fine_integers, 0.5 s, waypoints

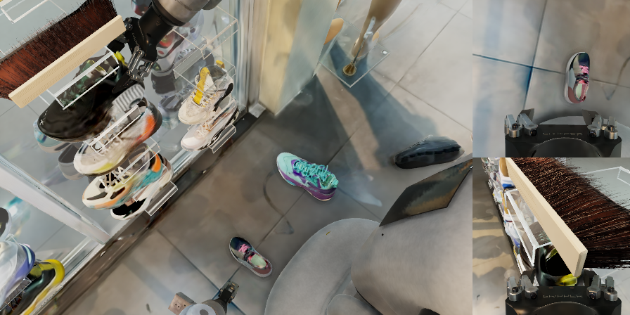R 656 107 796, 36 67 -65, 90 -43 4, 71. L 243 233 268, 1 -34 -94, 20 -92 33, 75. Camera 190 265 1355, 28 -31 -91, -75 -67 0
65596,10650,79625,-21265,-13674,-10191,7096,24330,23333,26817,27813,2864,-307,7523

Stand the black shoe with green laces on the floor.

62379,5369,81046,-21241,-13653,-10263,3034,24322,23334,26813,27827,2854,-309,7566
